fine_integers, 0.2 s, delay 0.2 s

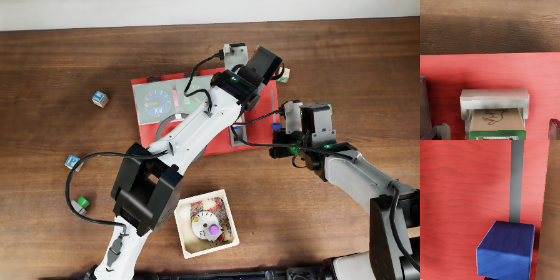R 362 -161 46, 51 33 -80, 24 -94 -23, 0. L 473 -46 131, 61 7 -79, 12 -99 1, 57. Camera 34 36 895, 36 -2 -93, -4 -100 1
36155,-16089,4578,-27183,-2411,-8081,0,47330,-4550,13060,-29359,-1754,-10153,5666

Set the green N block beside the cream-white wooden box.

36150,-16083,4573,-27180,-2420,-8074,0,47334,-4548,13053,-29369,-1755,-10145,0
